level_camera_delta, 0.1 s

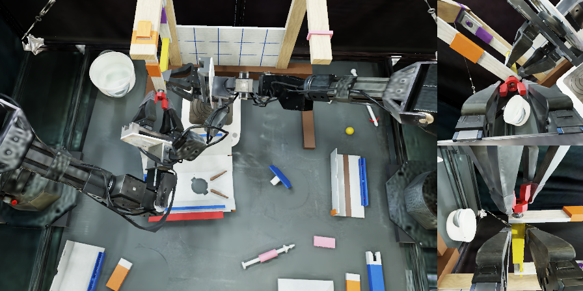R -118 625 388, -100 2 5, -2 -100 -3, 17. L -123 625 340, 4 -3 100, 67 75 0, 33. Camera 836, 0 93 36, 100 0 0

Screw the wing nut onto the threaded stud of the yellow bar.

R500500500500500500487 L501502501502498546490
